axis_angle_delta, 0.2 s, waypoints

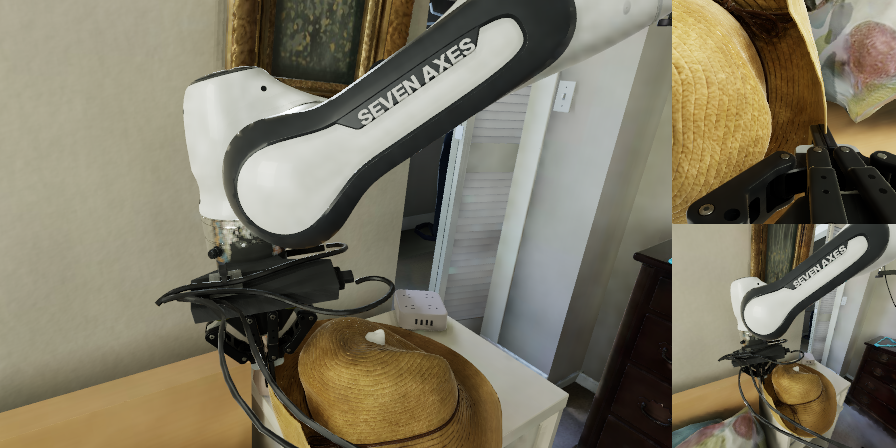R 702 163 149, -10 -8 -99, 75 65 -13, 3. Camera 451 513 503, 42 -84 -34, -88 -47 6

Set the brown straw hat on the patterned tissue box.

position: 0.3 -0.1 -1.8; rotation: 0.24 -0.79 0.56 1.1; gripper: 0.0
